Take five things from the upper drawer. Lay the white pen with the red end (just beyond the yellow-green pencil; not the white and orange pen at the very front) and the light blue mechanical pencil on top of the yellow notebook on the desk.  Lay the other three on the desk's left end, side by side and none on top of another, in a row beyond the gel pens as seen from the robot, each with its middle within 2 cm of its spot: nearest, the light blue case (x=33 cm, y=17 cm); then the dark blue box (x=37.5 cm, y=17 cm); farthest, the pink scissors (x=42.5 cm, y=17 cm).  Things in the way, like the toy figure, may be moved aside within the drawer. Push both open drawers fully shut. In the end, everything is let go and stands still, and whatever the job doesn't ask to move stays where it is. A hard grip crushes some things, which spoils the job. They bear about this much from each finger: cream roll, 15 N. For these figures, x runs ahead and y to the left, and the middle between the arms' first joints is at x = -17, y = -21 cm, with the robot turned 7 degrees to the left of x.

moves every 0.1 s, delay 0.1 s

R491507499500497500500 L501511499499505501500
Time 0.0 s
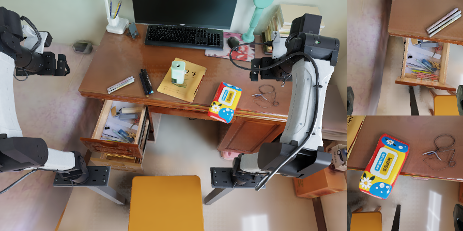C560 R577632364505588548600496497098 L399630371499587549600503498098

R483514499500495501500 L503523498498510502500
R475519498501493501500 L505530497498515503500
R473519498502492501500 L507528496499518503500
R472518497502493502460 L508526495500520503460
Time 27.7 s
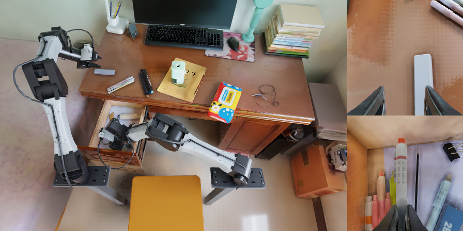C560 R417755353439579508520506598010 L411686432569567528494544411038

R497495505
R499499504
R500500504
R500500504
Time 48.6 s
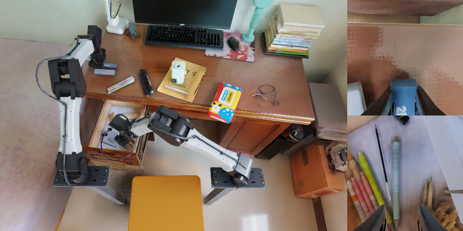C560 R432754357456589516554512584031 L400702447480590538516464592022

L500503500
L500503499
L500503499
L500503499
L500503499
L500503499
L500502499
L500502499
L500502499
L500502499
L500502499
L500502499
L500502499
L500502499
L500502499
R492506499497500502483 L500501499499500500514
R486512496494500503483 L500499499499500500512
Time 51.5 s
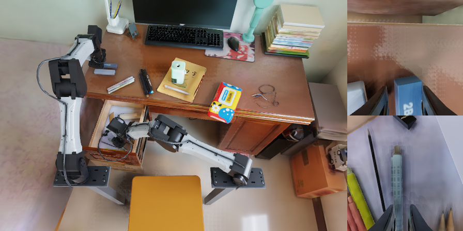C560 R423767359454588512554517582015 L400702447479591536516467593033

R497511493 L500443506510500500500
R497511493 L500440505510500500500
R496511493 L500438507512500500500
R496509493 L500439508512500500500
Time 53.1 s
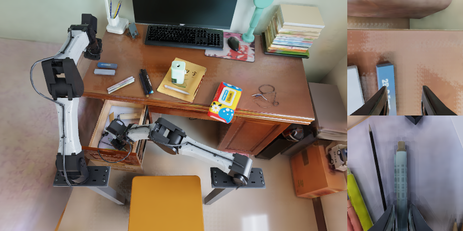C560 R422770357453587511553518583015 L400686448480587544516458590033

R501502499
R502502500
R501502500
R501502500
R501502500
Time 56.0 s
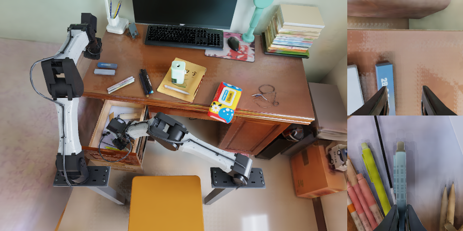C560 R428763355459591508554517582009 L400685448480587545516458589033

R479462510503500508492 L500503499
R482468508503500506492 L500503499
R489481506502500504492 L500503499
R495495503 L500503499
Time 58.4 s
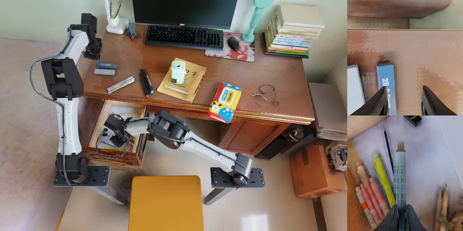C560 R428753356460591510554514583009 L400686448480587544516458590033

R495433515512496503492
R500442514511496502492
R509453512510496499492
R514456512510496497492 L502497489501504502500
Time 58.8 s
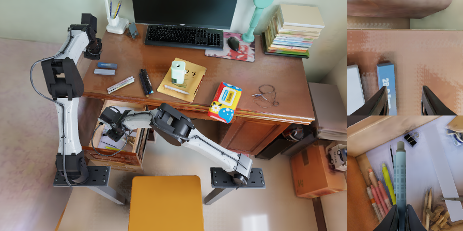C560 R427738358459590516550508586009 L400686448480587544516459590033

R514451514510496497492 L504494478501509503500
R513445516511497499492 L506490464500513505500
R514444518511497500492 L508473464503515506500
R519447519510497499492 L509466465505517506517
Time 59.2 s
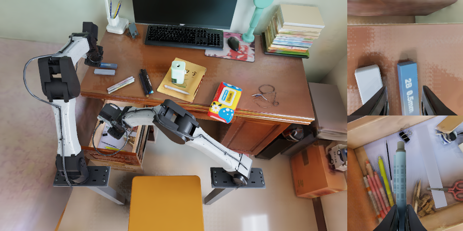C560 R431728359462590520546500589009 L400691439481588544523461589033

R523451521510497499492 L511470464504518507517
R526454523510498498492 L513480462502520507509
R527456522509498498492 L513486461502520507500
R528457522509498499492 L514488462502522507500
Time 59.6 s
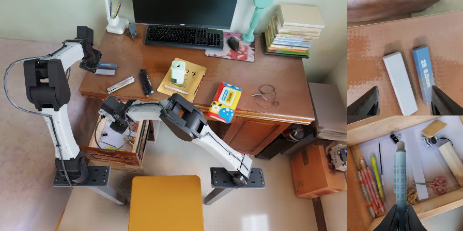C560 R437718363464590524544494590009 L402686428483585549538459583050

R529458522509498499492 L515489462502522508500
R531460522508498499492 L516491463503523508500
R532462522508498499492 L516494463503524508500
R534465521507498499492 L518498463502526509500
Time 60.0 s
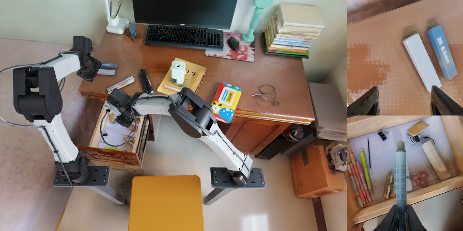C560 R445710368464589528542489590009 L404687417488583554555461573050

R535467521507498499492 L518501464502526509500
R536469520506498499492 L519504465503527509500
R537470520506498500492 L519506465503528509500
R537472519506498500492 L519509466502529510500
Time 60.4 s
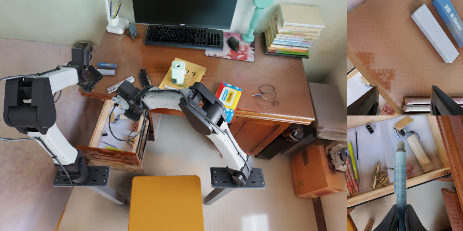C560 R456704373466589530541485590009 L407690406494582557573465558050

R536473519505498501492 L520512468502529510500
R535475519505498501492 L520515470503529510500
R534476518504497501492 L520517471503530510500
R534477516504497501492 L520519472503530510500
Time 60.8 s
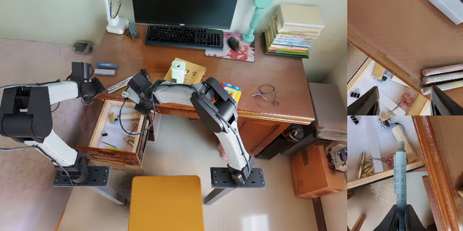C560 R467701378468589533541481589009 L411697397501581559588471538050

R534477516504497502492 L520520474503530510500
R534478515503497502492 L520521475503530510500
R534478516503496502492 L520522476503530510500
R534480516503496502492 L520525476502529509500
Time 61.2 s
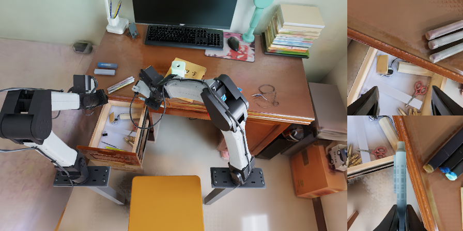C560 R478697384468588534541480589009 L415704391509579560597479513050

R534482515503496501492 L520529475501528509500
R533484515503496501492 L520534474500527509500
R533485515503496501492 L520534475500526508500
R533486516503496501492 L520534476500524508500
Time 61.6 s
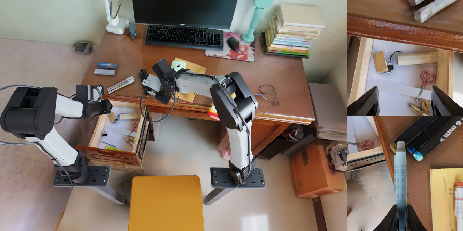C560 R488695390469588535540478589009 L419714386517579559599487490050

R533488517503496501492 L519534476500523507500
R531491518503496501492 L519534477499521506500
R529494519502496501492 L518534477499520506500
R522504516502496502492 L519533479499519506500
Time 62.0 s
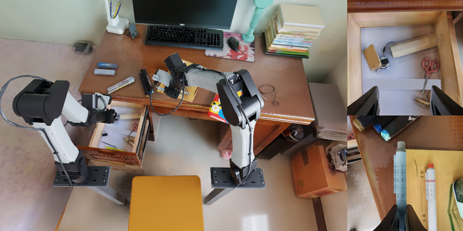C560 R498695397469588537540477589009 L424725382522580556596493472050

R514514514502496502492 L519533479499518505500
R508523506500496501492 L518533481499516505500
R507533497497497499492 L518533482499515504500
R507524494497498499492 L518533484499513503500
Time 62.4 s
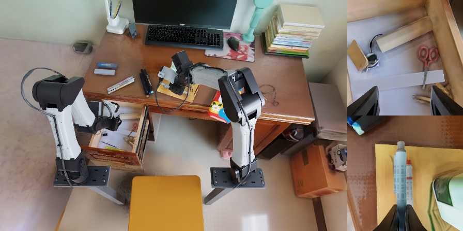C560 R500699402467586539538475589009 L428737378526581553591498459050

R506513495 L517531487500512503500
R506505496 L516527493501510502500
R505504497 L515522496501509502500
R505504496 L513518497501507502500
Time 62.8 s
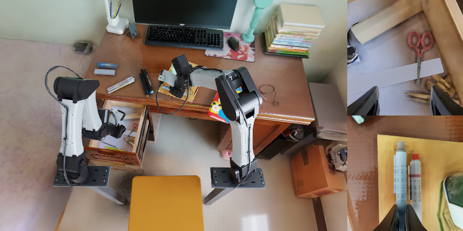C560 R500701402467586538538475589009 L432748374528582550588499452050

R505504497 L510509499502505501500
R505502497 L507507499502504501500
R503500499 L506507500502503501500
L507507499501504502500
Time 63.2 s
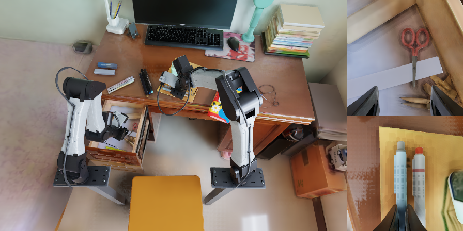C560 R502703401467587536537477590009 L434752374529582550586500449050

R500497500 L507506499501503502500
R500496501 L506505500501503502500
R500497501 L505506500501503501500
R500496501 L505506500
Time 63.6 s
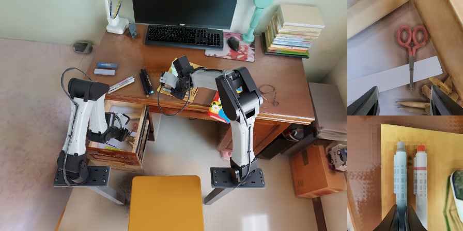C560 R502703400467587536537477590009 L435755374530582548585500448050

R500496501 L505503499
R500496501 L504500499
R500497501 L504497499
R500497501 L504497500
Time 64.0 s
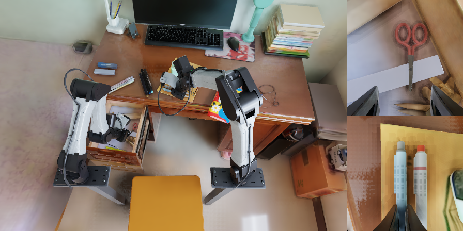C560 R502703400467587536537477590009 L436757374530582548585500448050

R500497501 L503497500
R499497501 L503497500
R499497501 L502497499
R500497501 L502498499
R500498501 L501498499
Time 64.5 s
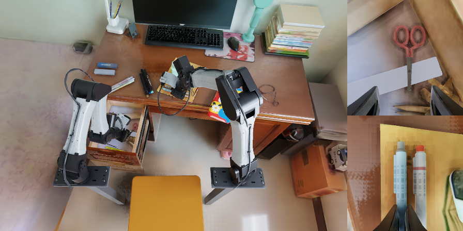C560 R502703401467587536537477590009 L437756374530582549584500446050

R500498500 L500498499
L499498500
L499498501
L500498501
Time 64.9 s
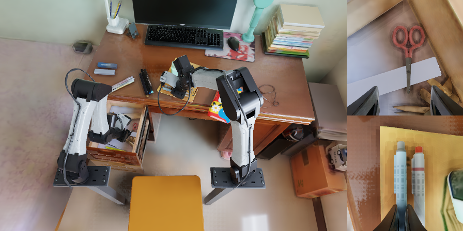C560 R502702401466587537537476590009 L437756374530582549584501446050

L500498501
L500498501
L500498502
L500498502
L500498502
L500498502
L500499502
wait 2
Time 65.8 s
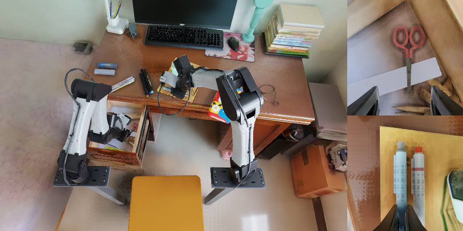C560 R502702401466587537537476590009 L437756374530582549584501446050

hold
R500500500500500500514 L503505507500501500485
R500499500500500500513 L506510514500502500485
R500498500500500500510 L509515518500502500493
L511518518
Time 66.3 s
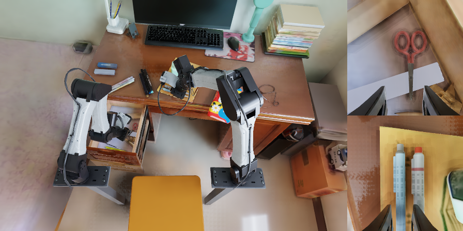C560 R502702401466587537537476590021 L438756379531580551584502446036

R500491500 L509525508497501501500
R500483500 L507529501495500501500
R498474503 L502529496495499501500
R496467507503500502500 L499527493496499501500
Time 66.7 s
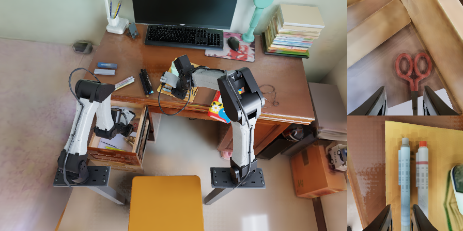C560 R503700398468588534537479591021 L442761384532580551582503444036

R495467509503500502500 L497525491496498501500
R496476508503500502500 L498519492496498500500
R496481508 L499516494497498500500
R497484506 L499515495497499500500
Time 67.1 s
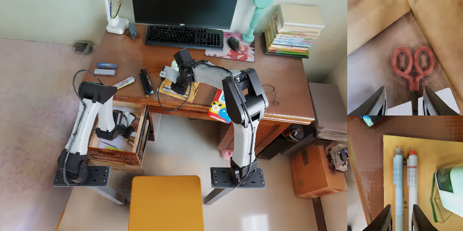C560 R502693399467588535537477590021 L441764383531580550583503444036

R497483506 L498516493497499500500
R496481507 L498516492497499500500
R496481507 L498516492497499500500
R496482507 L498516493497499500500
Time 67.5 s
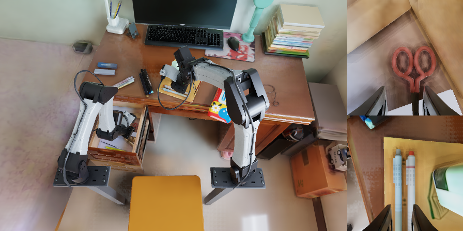C560 R502690399467588535537478590021 L441766383531581550583503444036

R496483506 L498516493497499500500
R497485506 L498514493497499500500
R497488506 L499513493497499500500
R497490506 L499512493497499500500
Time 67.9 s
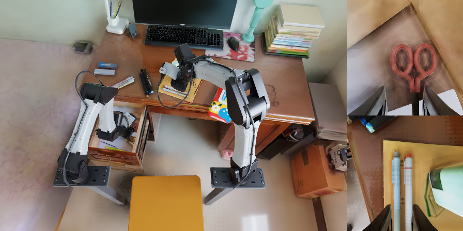C560 R502688399467588535537477590021 L441767383531581550583503444036

R497492505 L498512493497499500500
R497492505 L498511493497499500500
R497492505 L498511493497499500500
R497493505 L499509494
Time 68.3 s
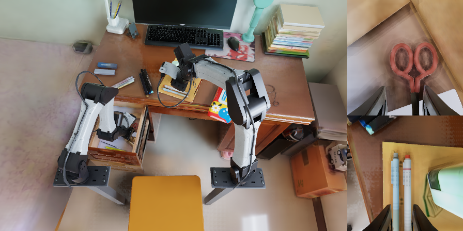C560 R502687400467587536537477590021 L441768383531581550583503444036

R498497503 L499507495
L499507495
L499507494
L498506492
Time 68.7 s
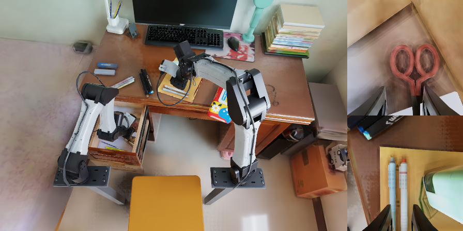C560 R502685401466586537537476590021 L441768383531580551583503444036

L498506492
L498505492
L499505494498500501471
L499504495498500501471
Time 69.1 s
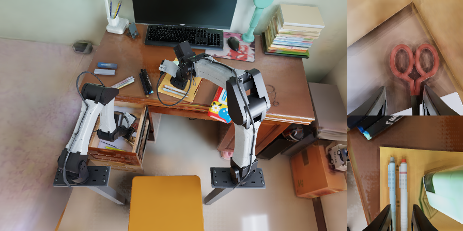C560 R502685401466586537537476590021 L441768383531580551583503445019

L500503495497500500488
L501502496
L502500498
L502500499
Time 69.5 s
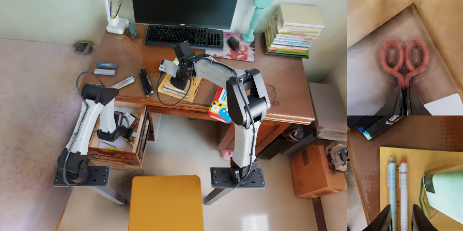C560 R502685401466586537537476590021 L441768384531580551583503445007

L502494503
L501488506
L498477504
L496466502
L494453498
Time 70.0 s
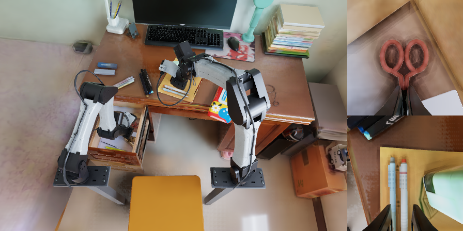C560 R502685401466586537537476590021 L440767380529584545583501445007

L492443501505500498500
L495454508507501498500
L499470511506502498500
L501484509504502498500
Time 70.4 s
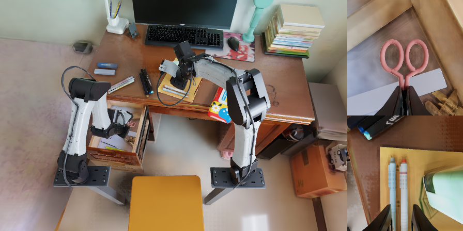C560 R502685401466586537537476590021 L438756379529584546584501445007

L502486508503502498500
L502485509504502498500
L502485510504501498500
L502487510504501498500
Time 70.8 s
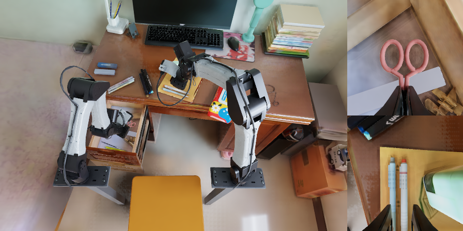C560 R502685401466586537537476590021 L438754379530583547583501445007

L502493506503501499500
L501497502
hold
hold
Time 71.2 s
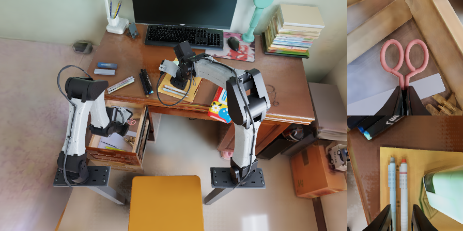C560 R502685401466586537537476590021 L438753380531582548583501444007

L500498502
L500499502
hold
hold
hold
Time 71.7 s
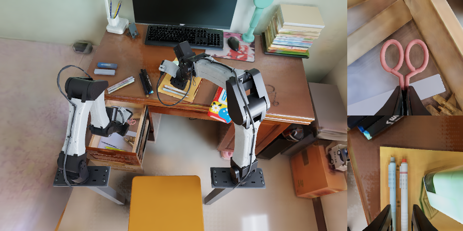C560 R502686401466587537537476590021 L438752381531582548583502444007

hold
R495506492501501500500 L497489497500495498500
R490512484503502501500 L493479493501491497500
R488521474503504500500 L491470492502487495500
R487522465502505499500 L489468493502484495500
R486514466504506500486 L487469492501482495500
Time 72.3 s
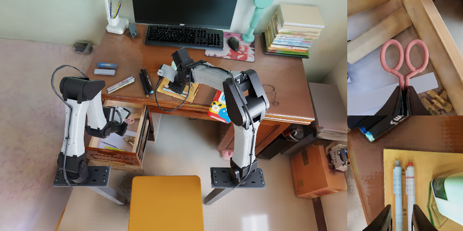C560 R497693397465585540538475589021 L437743378531579553587500450007

R488509469506507501486 L486469492501481495500
R490510470506508501495 L486470493501480495500
R491513469505508500500 L486470494501480495500
R492514469505508500500 L486470494500479495500
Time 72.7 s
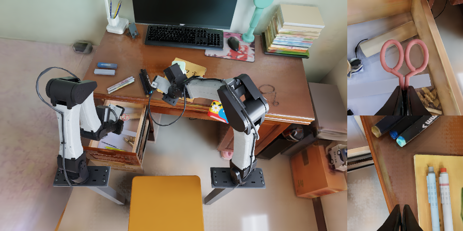C560 R491699388464582545542471586005 L434731376527575560593495464007

R492514470506509500500 L486471493500480495500
R493513471506509500500 L486470495501479495500
R494513471506509500500 L486471496501479495500
R496515472506509500500 L487470498501479494500
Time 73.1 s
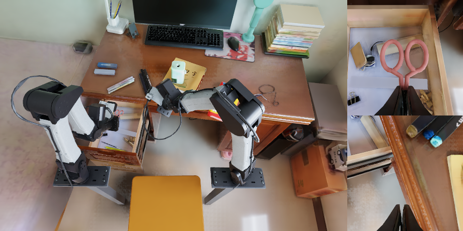C560 R485704380464578552546467582005 L429720375520573566598490482007

R497518471506509500500 L487469500501479494500
R498522470505509499500 L488469504501479494500
R500526469504509498500 L489469508502478494500
R502528469504509498500 L491467516504478494500
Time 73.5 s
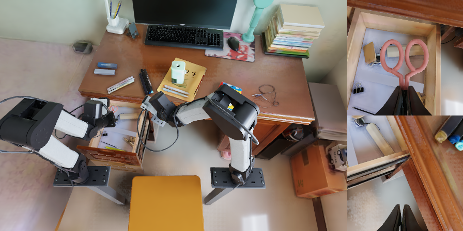C560 R480708371464573558551464578005 L426710373512572568599485500007

R502527470505509498500 L492463524506478494500
R503526471505509498500 L492465529505479494500
R503525471505509498500 L493468530504479494500
R504523471506510499500 L494471533504479495500
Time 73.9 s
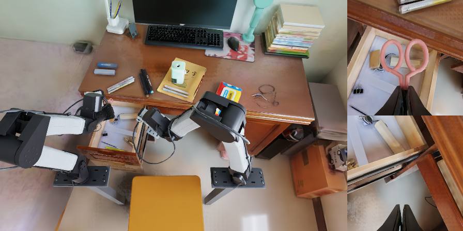C560 R475716362466571562554461575005 L424700380503570572596478517007

R505522471506510499500 L494473535505480495500
R506522471506510499500 L493479537504480495500
R507521473507510499500 L492487535502480495500
R506520473507509500500 L491491536501479495500
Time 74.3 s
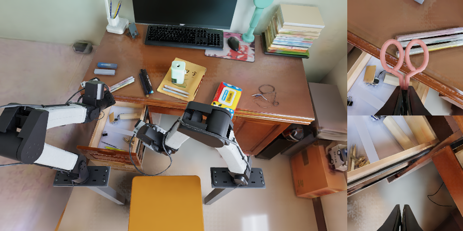C560 R472723352468568566557459571005 L423692391495566575590471531007

R505518474508509501500 L491492537502479495500
R503516474508509502500 L491494538502479495500
R501513475508509502500 L489496537502479496500
R498511475509509504500 L488498537502479496500
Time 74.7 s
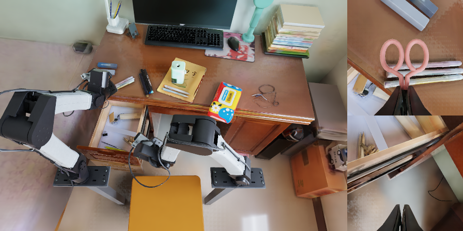C560 R472731342472566570560455567005 L423689403487565575582465545007

R498510476509509504500 L487499537503479496500
R500512475509509504500 L486501538503479496500
R500511476509509504500 L485502537502479496500
R498510476509509505500 L485504537502479496500
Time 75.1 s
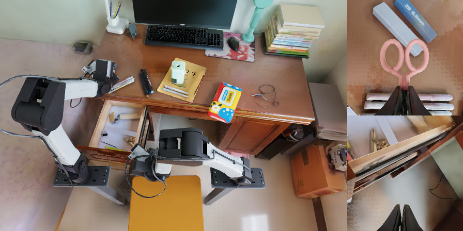C560 R469738333474562574563453562005 L421688415479565573571459557007

R497510476510508505500 L485504537502479496500
R495510477510508506500 L485505537503479496500
R494511478510508506500 L485506537503479496500
R491511480511508507500 L486507536503479496500
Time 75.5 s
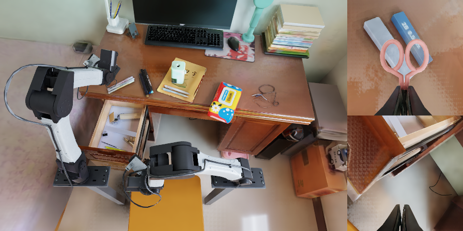C560 R466745325478559578565449556005 L419689427471565570559454567007

R488511481511508508500 L486508536503479496500
R485511484512508509500 L486509536503479496500
R482510486512508509500 L485509536503479496500
R478509492512508509500 L485509535503479497500
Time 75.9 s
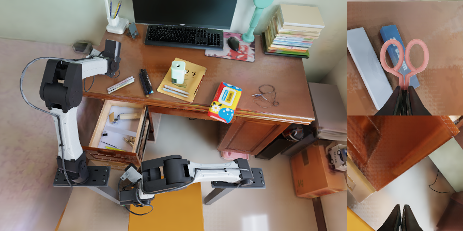C560 R460752319482553583570447549005 L417690439463566566544450575007

R475508496513507510500 L485509535504479497500
R473506503513506509500 L485510535504479497500
R476504506512505508500 L486511533504480497500
R484499506511504506500 L487511523503484499500
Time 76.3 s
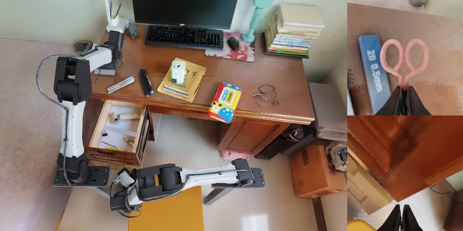C560 R450758318485546587575448540005 L415691450456567560528447580007

R487496508510503505500 L489515517503487500500
R489495511510503504500 L490518513502489500500
R490496513509503502500 L490521512501489501500
R493496514509503501500 L490523509499490501500
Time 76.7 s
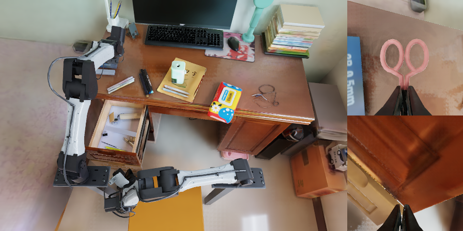C560 R445759319486543589578449537005 L414692456454567559520443580007

R497496510508502501500 L490519505499492502500
R501494507508501501500 L491517502500493502500
R503493504507500500500 L492516500500494503500
R504494504507500499500 L492518501499495503500
